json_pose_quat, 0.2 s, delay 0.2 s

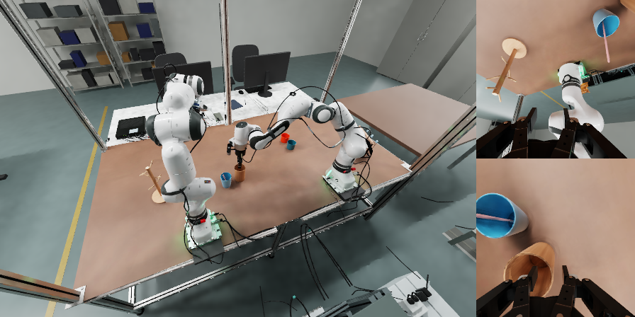R 284 153 121, 0 5 -100, 94 -34 -1, 45. L 326 451 426, -61 34 -71, -49 -87 1, 48. Camera -558 478 1093, 66 -25 -71, -35 -94 0
{"right": {"position": [0.284, 0.153, 0.121], "rotation": [0.018, -0.819, -0.574, -0.015], "gripper": 0.045}, "left": {"position": [0.326, 0.451, 0.426], "rotation": [0.091, -0.894, 0.238, 0.368], "gripper": 0.048}}

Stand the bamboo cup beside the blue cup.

{"right": {"position": [0.281, 0.148, 0.205], "rotation": [0.017, -0.820, -0.572, -0.006]}, "left": {"position": [0.327, 0.451, 0.426]}}
